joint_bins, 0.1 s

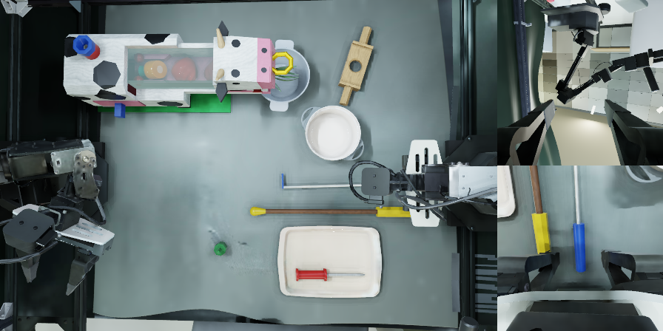R joints -2 -23 52 1 60 0, -1 -276 85, -2 0 -100, 100 -2 -2, 47. L joints 14 -23 54 -64 112 126, -159 355 257, -93 34 -16, -34 -94 -3, 58. Camera 9 3 859, 3 5 -100, 0 -100 -5

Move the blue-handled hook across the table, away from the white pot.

128 130 130 128 124 129 194 128 128 128 128 128 128 244
